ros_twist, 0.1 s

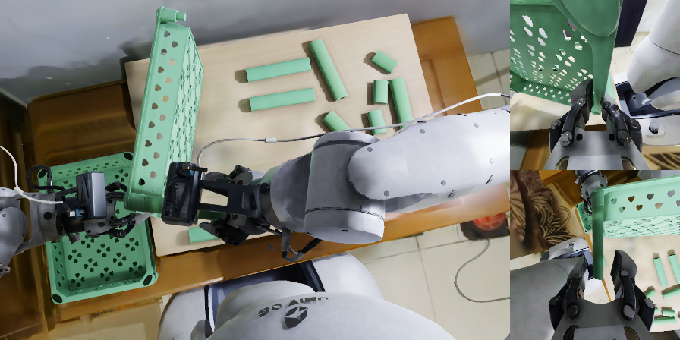R 262 79 493, 11 63 -77, 94 -32 -13, 46. L 295 174 376, -7 -97 -22, -100 7 0, 4. Camera 201 27 1153, 15 -3 -99, -20 -98 0

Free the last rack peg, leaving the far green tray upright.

right_twist: {linear: {x: -0.003, y: 0.008, z: -0.012}, angular: {x: 0.00, y: 0.00, z: 0.00}}
right_gripper: {position: 0.046}
left_twist: {linear: {x: 0.000, y: 0.000, z: 0.000}, angular: {x: 0.00, y: 0.00, z: 0.00}}
left_gripper: {position: 0.000}
